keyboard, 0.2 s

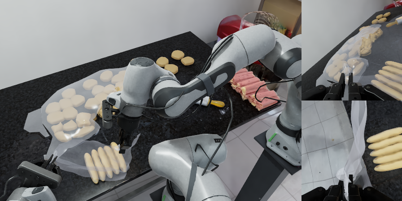R -103 781 515, -23 94 -25, -18 21 96, 10. L -345 781 472, 7 34 94, 87 44 -23, 9. Camera 1057, 0 72 70, 100 0 0

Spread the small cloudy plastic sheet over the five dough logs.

R> d1 x10 L> s1 x9
